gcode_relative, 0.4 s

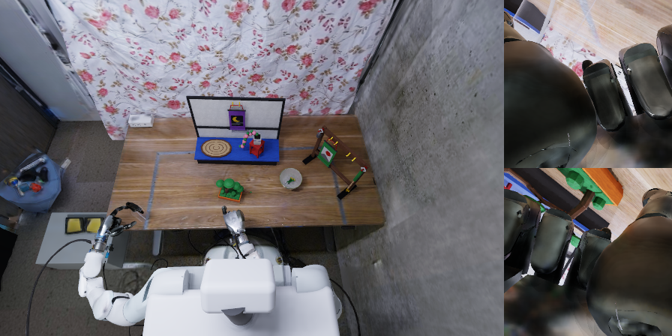R 356 77 98, 49 29 -82, -84 -9 -53, 48, tips -3 -142 241, -1 -202 242, 9 -149 145, 31 -152 139, 49 -153 126. L 357 558 80, 48 -78 -41, 82 56 -10, 82, tips -43 126 229, -44 223 226, -17 159 128, 3 162 122, 21 171 111. Camera -80 -21 1379, 48 -2 -88, -2 -100 1

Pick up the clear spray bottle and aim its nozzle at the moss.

T1 G91 G1 X0.0 Y0.0 Z0.0 A0.0 B0.0 C0.0 S50.7
T2 G91 G1 X3.6 Y-4.8 Z-2.7 A0.0 B0.0 C0.0 S84.7
